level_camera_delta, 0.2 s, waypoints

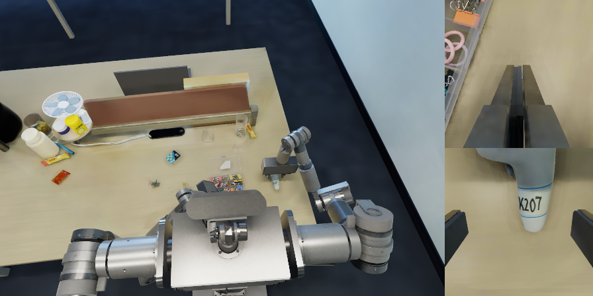R 231 1146 512, -1 100 0, 100 1 6, 62. L -12 1195 414, 52 83 22, 39 0 -92, 0. Camera 1237, -2 86 51, 100 2 0

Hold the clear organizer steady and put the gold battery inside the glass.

R500500500500500500501 L505473515501505497500
